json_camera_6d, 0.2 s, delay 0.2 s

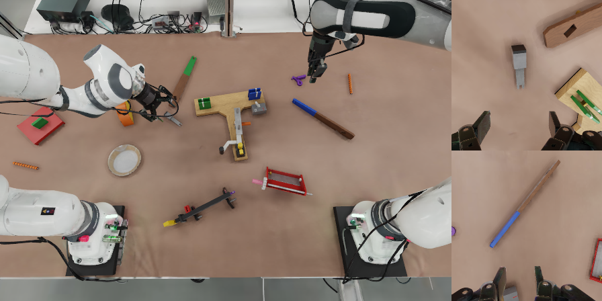R 327 -282 853, 4 59 81, 2 81 -59, 35. L -245 -159 941, 41 37 84, 59 -80 7, 72. Camera 934, -1 -35 -94
{"right": {"position": [0.327, -0.282, 0.853], "rotation": [0.999, -0.039, -0.017, 0.021, 0.805, -0.592], "gripper": 0.035}, "left": {"position": [-0.245, -0.159, 0.941], "rotation": [-0.699, -0.464, 0.544, 0.589, -0.805, 0.070], "gripper": 0.072}}

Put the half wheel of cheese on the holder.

{"right": {"position": [0.398, -0.310, 0.820], "rotation": [0.998, -0.066, -0.012, 0.046, 0.801, -0.597], "gripper": 0.036}, "left": {"position": [-0.318, -0.172, 0.946], "rotation": [-0.624, -0.670, 0.403, 0.745, -0.666, 0.045], "gripper": 0.073}}
